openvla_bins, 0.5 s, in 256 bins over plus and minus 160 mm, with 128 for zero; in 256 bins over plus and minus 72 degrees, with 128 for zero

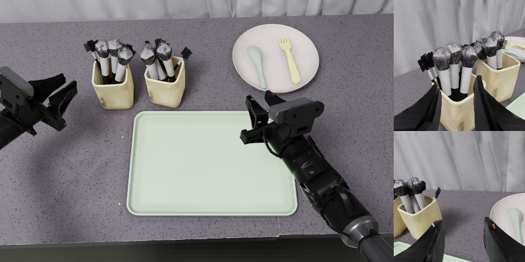R 124 -60 783, -41 -71 57, 91 -25 34, 36. L -268 -92 825, 60 -60 53, 79 56 -25, 35. Camera 857, -1 -47 -88

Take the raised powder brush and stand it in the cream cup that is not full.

done
